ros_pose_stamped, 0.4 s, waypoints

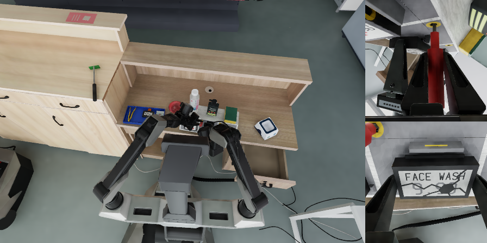R 425 -151 44, 83 -12 -55, -15 -99 0, 76. L 449 -96 97, 30 -71 -63, 54 -42 73, 15. Camera -152 -27 1104, 51 3 -86, 6 -100 -1
right_pose: {position: {x: 0.4253, y: -0.1505, z: 0.0440}, orientation: {x: 0.878, y: -0.064, z: 0.473, w: 0.035}}
right_gripper: {position: 0.0758}
left_pose: {position: {x: 0.4489, y: -0.0962, z: 0.0967}, orientation: {x: 0.842, y: 0.326, z: 0.013, w: 0.429}}
left_gripper: {position: 0.0155}

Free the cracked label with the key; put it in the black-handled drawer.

right_pose: {position: {x: 0.4182, y: -0.1495, z: 0.0497}, orientation: {x: 0.839, y: -0.065, z: 0.538, w: 0.040}}
right_gripper: {position: 0.0348}
left_pose: {position: {x: 0.4465, y: -0.0963, z: 0.0992}, orientation: {x: 0.842, y: 0.327, z: 0.015, w: 0.429}}
left_gripper: {position: 0.0000}
